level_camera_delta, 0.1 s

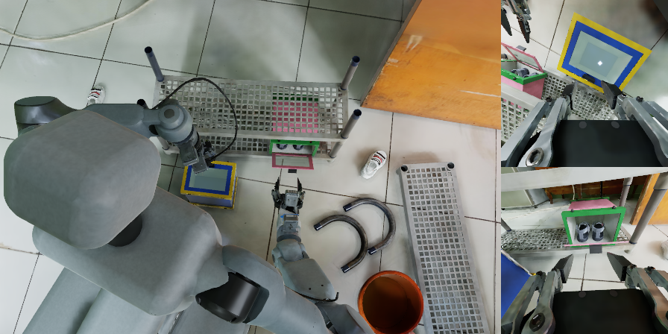R 130 1390 377, 6 42 90, 100 0 -6, 65. L -140 1280 407, 20 98 -4, -93 18 -31, 45. Camera 1521, 0 96 29, 100 0 0

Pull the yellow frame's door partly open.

R500500500500500500501 L503498502505522510501
